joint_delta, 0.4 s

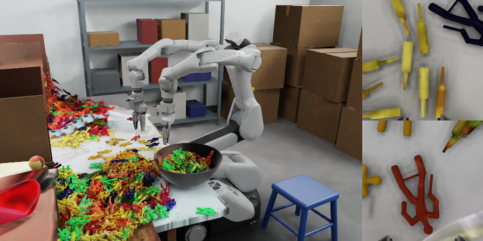R joints 28 -30 -116 -69 116 -72 -11, 536 -201 60, 0 0 -100, 51 -86 0, 50. L joints -34 26 122 -96 -148 49 41, 442 54 59, 4 -3 -100, -59 -80 0, 22. Camera 975 1743 833, -33 -88 -34, -94 35 0

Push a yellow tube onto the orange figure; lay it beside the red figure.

R479538499555473505535501 L520470496552522515474494
